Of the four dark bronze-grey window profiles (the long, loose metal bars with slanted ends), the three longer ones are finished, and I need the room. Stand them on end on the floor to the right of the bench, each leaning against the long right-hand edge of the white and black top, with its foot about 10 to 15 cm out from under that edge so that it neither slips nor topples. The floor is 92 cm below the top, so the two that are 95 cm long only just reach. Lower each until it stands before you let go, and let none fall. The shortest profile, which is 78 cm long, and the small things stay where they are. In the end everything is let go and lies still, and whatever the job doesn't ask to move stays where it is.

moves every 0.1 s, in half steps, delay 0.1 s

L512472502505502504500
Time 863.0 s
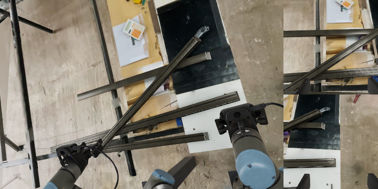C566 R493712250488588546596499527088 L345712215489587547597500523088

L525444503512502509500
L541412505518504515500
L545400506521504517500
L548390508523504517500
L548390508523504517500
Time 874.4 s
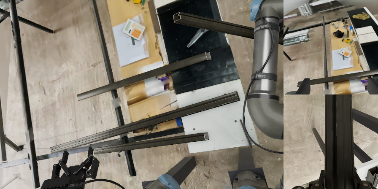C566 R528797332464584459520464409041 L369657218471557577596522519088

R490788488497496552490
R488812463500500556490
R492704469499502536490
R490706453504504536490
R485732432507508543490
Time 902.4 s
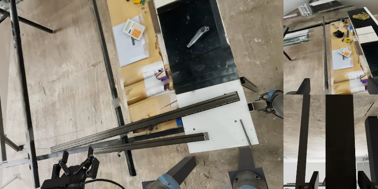C566 R518932257411541478524500403066 L369657218471557577596522519088

hold
hold
hold
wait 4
R516484504500500500519
R533468508500500500519
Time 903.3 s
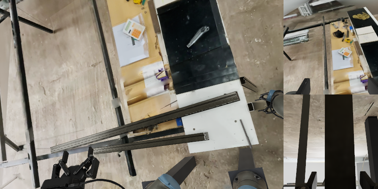C566 R518932257411541478524500403069 L369657218471557577596522519088

R549438512500500500518
R551420513500500500505
R545398511500500496500
R538388508500500494500
R526380506501500487500
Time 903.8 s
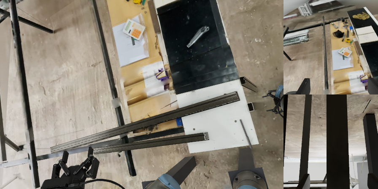C566 R528915260412542478524500403088 L369657218471557577596522519088

R519380505501500485500
R512380502500500478500
R507380503500500477500
R502380501500500472500
R498380499501500470500
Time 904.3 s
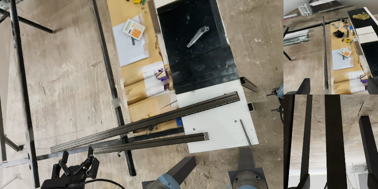C566 R532887260419555479523496403088 L369657218471557577596522519088

R494382498500500466500
R492380499501500464500
R488382498500500461500
R486380497500500460500
R484382496500500460500
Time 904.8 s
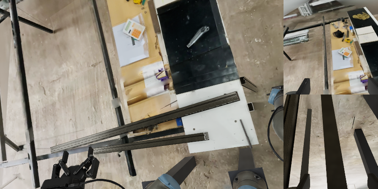C566 R530860259437575479521490403088 L369657218471557577596522519088

R482382495502500460500
R481382495502500462500
R478382496501500464500
R476382495500500466500
R474382494499500468500
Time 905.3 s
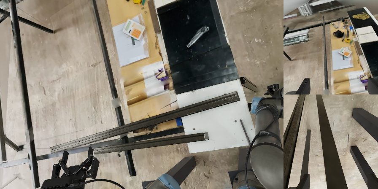C566 R526832258463591480517485403088 L369657218471557577596522519088

R473382492500500472500
R471382493501500475500
R469386492501500481500
R469388492500500483500
R472402496500500489500
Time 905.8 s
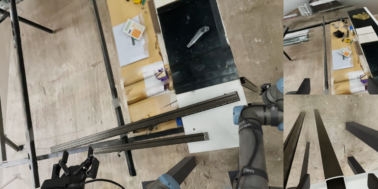C566 R519805256482596480513482403088 L369657218471557577596522519088

R474416496501500492500
R485454499
R494482500
hold
hold
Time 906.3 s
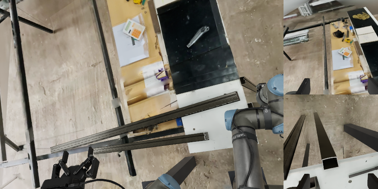C566 R515792256487597480512482402088 L369657218471557577596522519088

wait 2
R493500506
R474498522497498497500
R444494545497498492500
R409492564496496488500
R375492576497494486500
R340494582498492484500
R304496581498492482500
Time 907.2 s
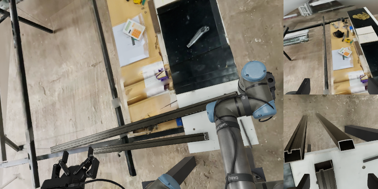C566 R492791270496597477514478404088 L369657218471557577596522519088

R269500568502490479500
R238506548504490478500
R212510519509490478500
R197516487510490478500
R188520449514490480500
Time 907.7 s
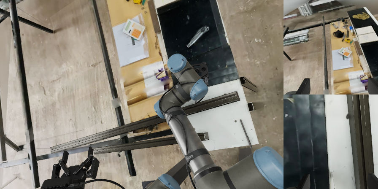C566 R439792280513597481517479404088 L369657218471557577596522519088

R304516457509494488500
R309518434511494489500
R288522404512492490500
R313518412512492492500
R336520401511494494500
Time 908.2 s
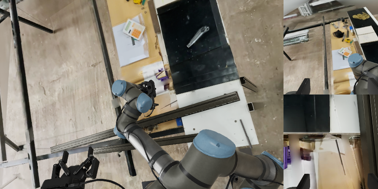C566 R384796264524597492522486403088 L369657218471557577596522519088

R329524375513494494500
R285532328517492494500
R329530336517492496500
R366526357514494497500
R406520387511494498500
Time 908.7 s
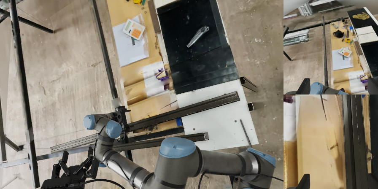C566 R342803229528596505527497404088 L369657218471557577596522519088

R445514430506498500500
R477506470
R494502493
hold
hold
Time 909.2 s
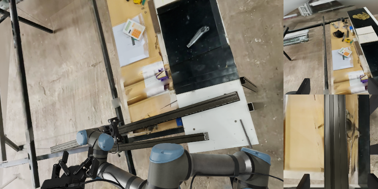C566 R335804221528596508528500404088 L369657218471557577596522519088

hold
R500512500
R500524500
R502526501
R502526501501498498488
R502528501501498498488
R500528500501498498489
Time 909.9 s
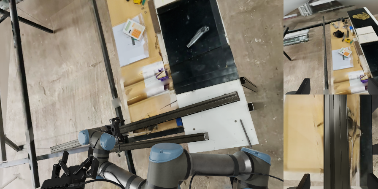C566 R335809221528595508528500404081 L369657218471557577596522519088

R500528500
R500530500
R502526501
R502526501
R502528501
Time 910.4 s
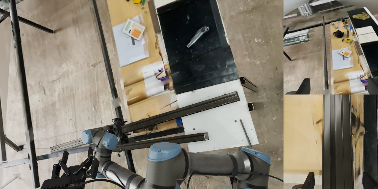C566 R335815221529595509529500404076 L369657218471557577596522519088

R502528501
R502516501500500500460
R500506500500500500460
R500502500500500500460
R500500500500500500460
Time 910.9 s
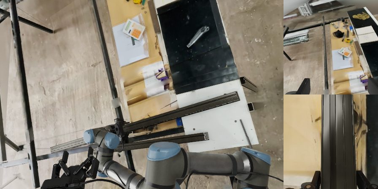C566 R335818221529595509529500404053 L369657218471557577596522519088

R500500500500500500460
R500500500500500500460
R500500500500500500460
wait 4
R492462499
R482424495
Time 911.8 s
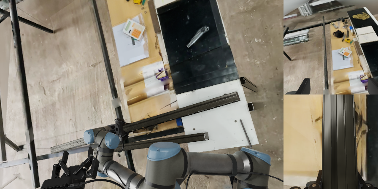C566 R335818221529595509529500404047 L369657218471557577596522519088

R459398491
R443400487
R459440491
R484476496
hold
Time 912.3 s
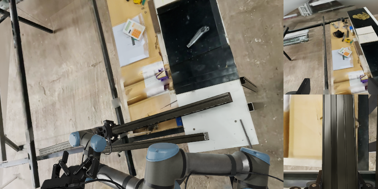C566 R327801219529595509529500404047 L369657218471557577596522519088

hold
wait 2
R506494513498502499490
R524484543496504499490
R552468593493508497490
R587452638490514494490
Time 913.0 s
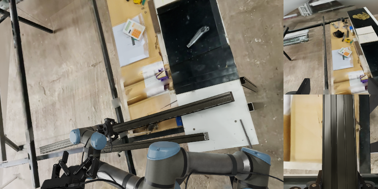C566 R330800224530595507527498404047 L369657218471557577596522519088

R622434675483518494490
R658420697481522495490
R696408710478526496490
R634438632486518497490
R656432630484518498490
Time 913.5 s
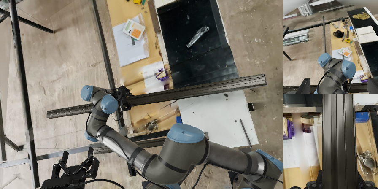C566 R363784265534593489511484402047 L369657218471557577596522519088

R701418636478522502490
R681428625482522502490
R691424601481522506490
R730412594478526507490
R708422584483522506490
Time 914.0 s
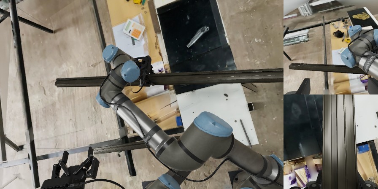C566 R403769291530591469496469405047 L369657218471557577596522519088

R703422558484522509490
R731412541481526512490
R709422537484524509490
R688426512487522512490
R703420494485524516490
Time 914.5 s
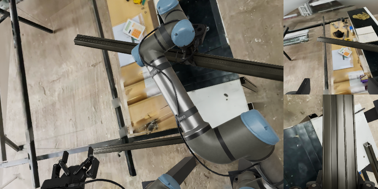C566 R454750304515586452480455413047 L369657218471557577596522519088

R770396481483534521490
R731404462488530521490
R691418453491526518490
R652432451492522516490
R608450458495516513490
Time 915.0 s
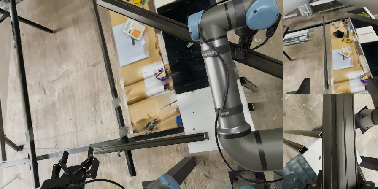C566 R503731297492581442469443424047 L369657218471557577596522519088

R564470473497510507490
R526486488
R505496498
hold
hold
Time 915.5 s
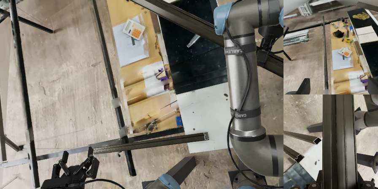C566 R514726293485580442467440427047 L369657218471557577596522519088

hold
R498508506500500504490
R491534524500498511490
R484572554500494522490
R476616581501492532490
R472650601503492542490
R470684613507492550490
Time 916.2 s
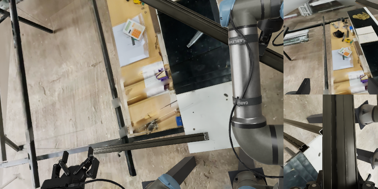C566 R510744306472576441482436425047 L369657218471557577596522519088

R472712618511492556490
R475738615516492560490
R478756607520494561490
R483768594525496563490
R490772577528500562490
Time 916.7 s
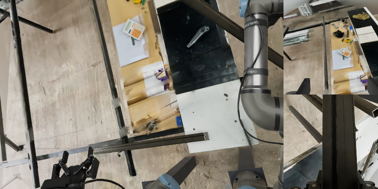C566 R505799332442563448516446417047 L369657218471557577596522519088

R496770556534504558490
R498760538535506554490
R502742518537508548490
R503720503534508541490
R505688491532510534490
